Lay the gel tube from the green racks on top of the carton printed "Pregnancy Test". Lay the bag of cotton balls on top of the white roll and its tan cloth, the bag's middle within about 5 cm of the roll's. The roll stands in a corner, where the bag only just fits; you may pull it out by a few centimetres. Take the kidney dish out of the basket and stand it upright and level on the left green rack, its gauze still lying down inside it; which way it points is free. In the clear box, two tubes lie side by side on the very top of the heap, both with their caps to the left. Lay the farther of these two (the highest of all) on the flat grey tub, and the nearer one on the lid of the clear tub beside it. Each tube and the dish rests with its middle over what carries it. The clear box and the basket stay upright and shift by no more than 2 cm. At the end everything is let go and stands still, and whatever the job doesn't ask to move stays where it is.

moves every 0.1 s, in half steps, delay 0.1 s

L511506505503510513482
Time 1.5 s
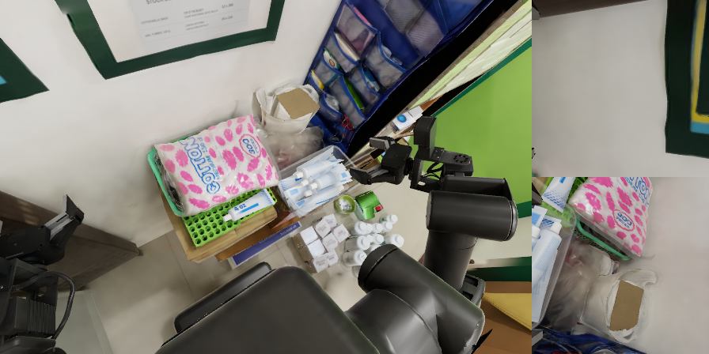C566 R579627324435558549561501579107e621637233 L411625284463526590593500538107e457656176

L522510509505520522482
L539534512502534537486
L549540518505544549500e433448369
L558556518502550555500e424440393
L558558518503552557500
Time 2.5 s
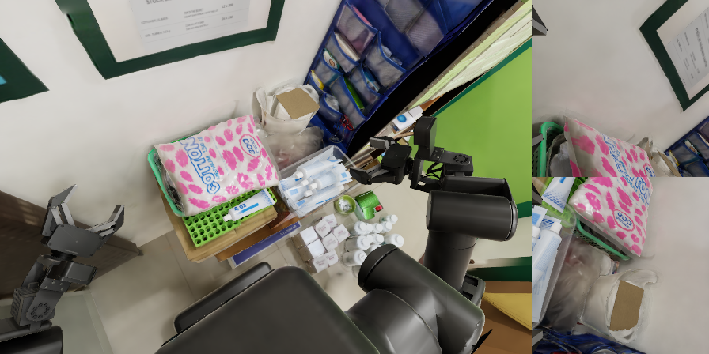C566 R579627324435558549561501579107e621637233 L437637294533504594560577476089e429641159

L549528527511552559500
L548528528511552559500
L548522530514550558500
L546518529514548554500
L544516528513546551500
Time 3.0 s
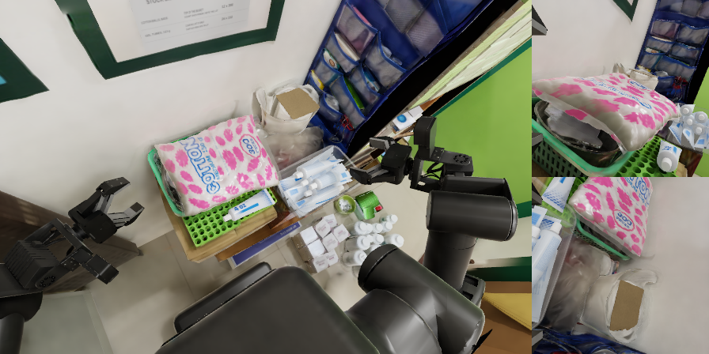C566 R579627324435558549561501579107e621637233 L451647298566523571499596471089e418636180

L532508525510534538500
L523500520507524526500
L513500511505512513500
L504498506
hold
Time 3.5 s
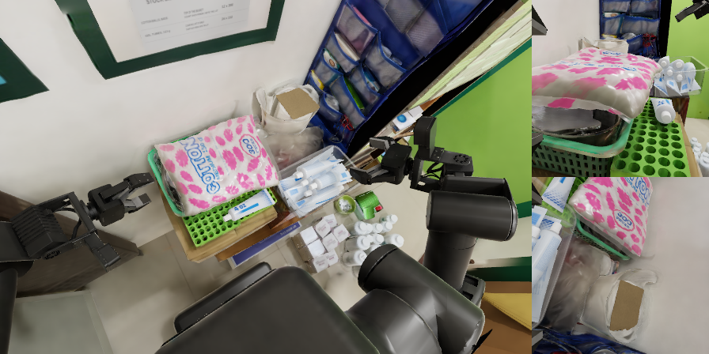C566 R579627324435558549561501579107e621637233 L456649302573534560474594478089e416633195

hold
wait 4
L516510512
L531520527499500502500
L547524536
L550524543
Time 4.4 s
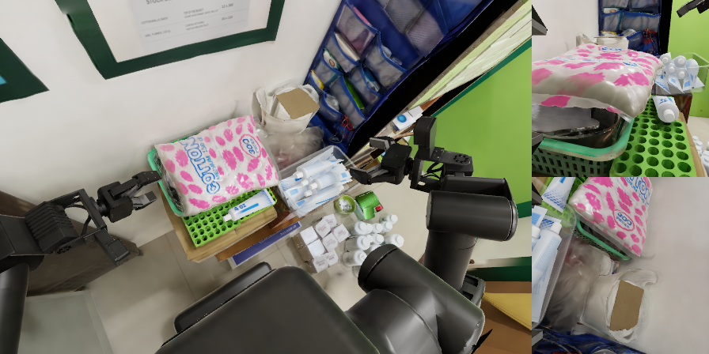C566 R579627324435558549561501579107e621637233 L461652306572535560473594478089e418634198

L547516536504500496500
L537506529505500494500
L535502528506500492500
L539500533507500490500
L539498530508500488500
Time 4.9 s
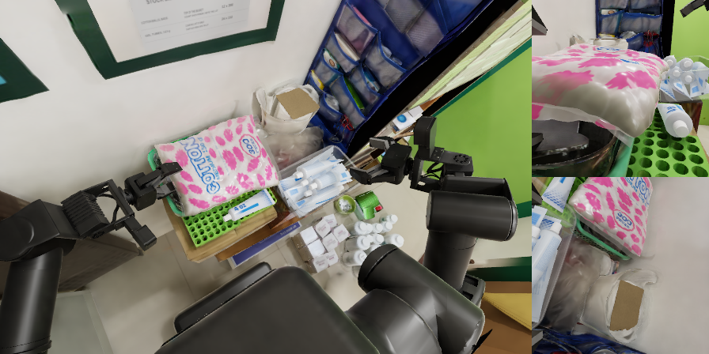C566 R579627324435558549561501579107e621637233 L472655315574528561478596483089e424638205

L532498525508500488500
L517500515504500493460
L506502505501500498460
L499500502500500500460
L500498500500500500460
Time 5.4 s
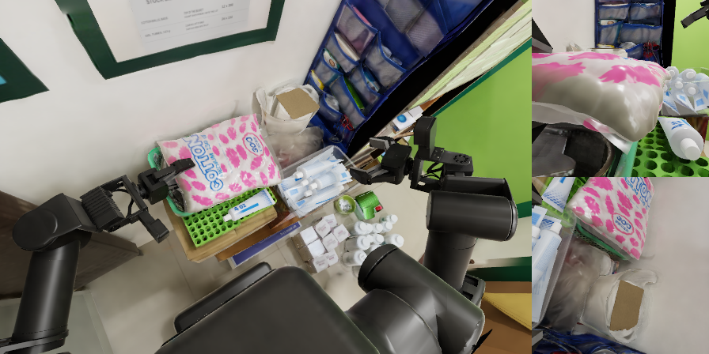C566 R579627324435558549561501579107e621637233 L476655318575522562483598486052e428639208

L500498500500500500460
L500498500500500500460
L500498500500500500460
L500498500500500500460
hold
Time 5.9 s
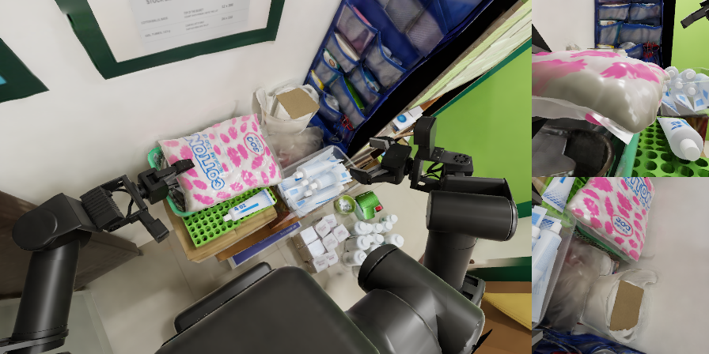C566 R579627324435558549561501579107e621637233 L476654318575522562483598486049e428639208

hold
hold
L500480500504498497490
L502462501505498494490
L500440500508496488490
L496426503511494487460
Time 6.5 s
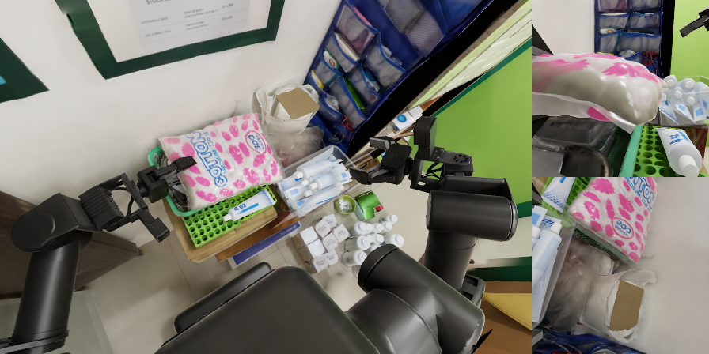C566 R579627324435558549561501579107e621637233 L477647319575517564487599489046e428639207

L499420502513494487460
L500420500513496487460
L500438500510496489460
L499452502506496492460
L500474500
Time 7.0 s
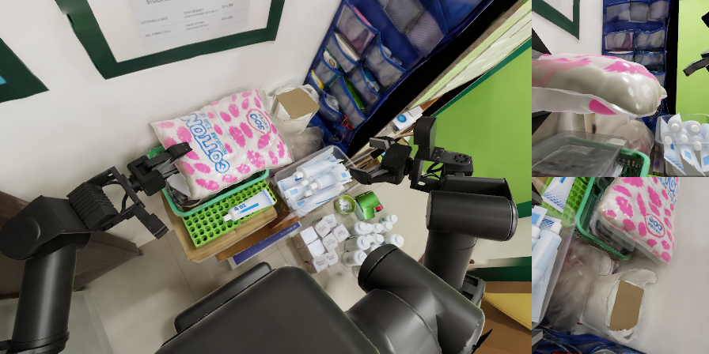C566 R579627324435558549561501579107e621637233 L477630319574504568497600498042e428640206

L500488500
hold
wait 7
L519500512
L539498526501498498490
L571500546503498499490
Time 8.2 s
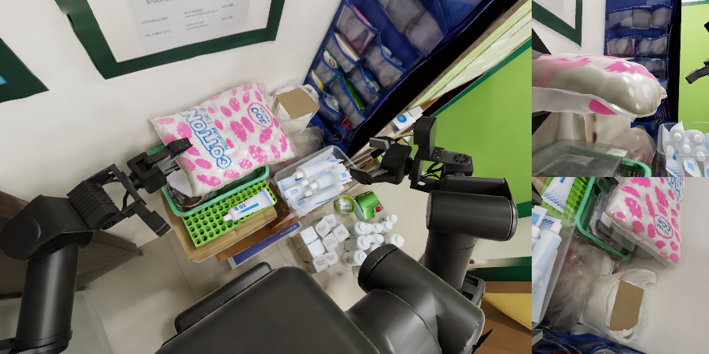C566 R579627324435558549561501579107e621637233 L480629322573502569498600498042e431641208

L592498561503496499490
L607494568501496498490
L611492573504496497490e540484564
L608496571e532472567
L603504567501500503490
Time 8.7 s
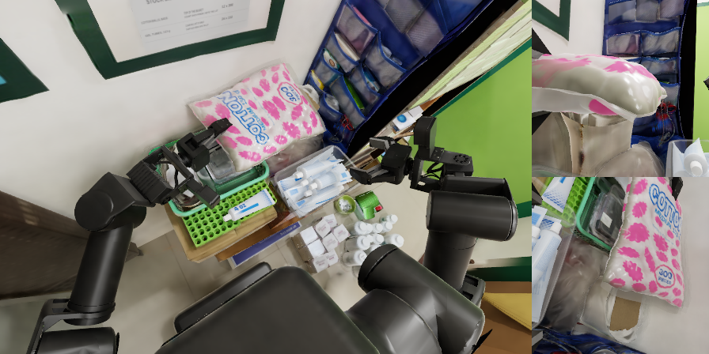C566 R579627324435558549561501579107e621637233 L504629339569499572501600500042e442640221

L592506563
L585508558e525452566
L568518552e494430566
L558530544501500507490
L533538528502500510490
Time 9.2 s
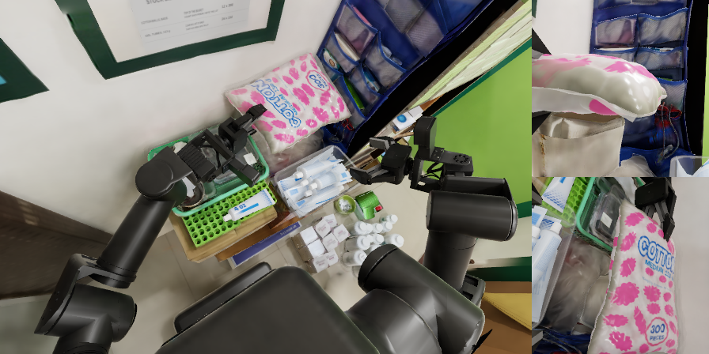C566 R579627324435558549561501579107e621637233 L522632354568496574506600500042e447629237

L515542510502504514490
L500526504501502507540
L499512502502502510540
L497502501500500504540
L498504499501500503522
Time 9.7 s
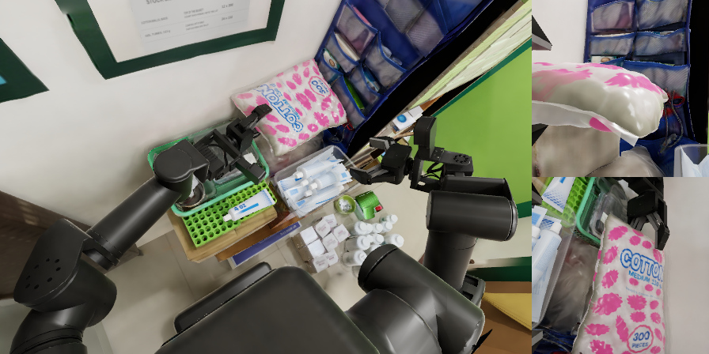C566 R579627324435558549561501579107e621637233 L525636356569499573501600501080e444617244

L498506499501500503509
L497508501
L497506501
hold
hold
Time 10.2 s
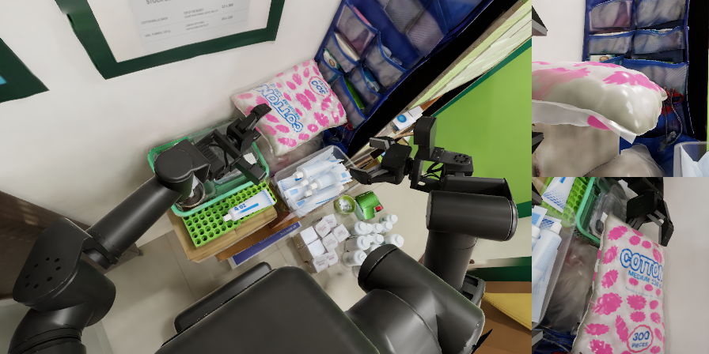C566 R579627324435558549561501579107e621637234 L525636355569499573500600501088e443617244

hold
R489504495498492490460 L481502484
R480506490498482481460 L468502466
R461512483496466467460 L441504439
R453516479494458457468 L425504421497500501500
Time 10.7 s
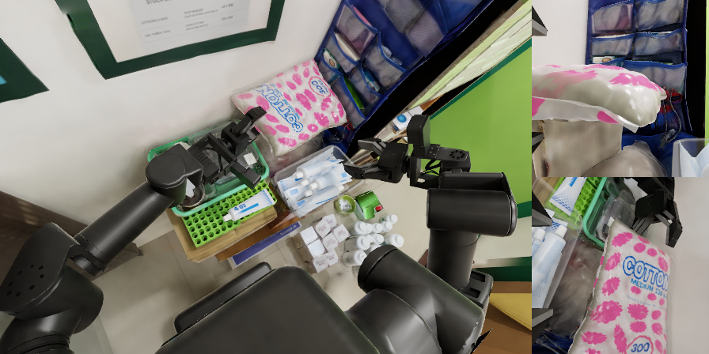C566 R575628323438567541551494586066e626629239 L519636349569499572500600501088e435617237

R444520473494450450481 L407502412491496505500
R441520471493448447491 L405500408489494508500
R434526467493446447500 L403494407487492509500
R428530465494446448500 L403496407483492512500
R413542455498446454500 L403492407485492513500
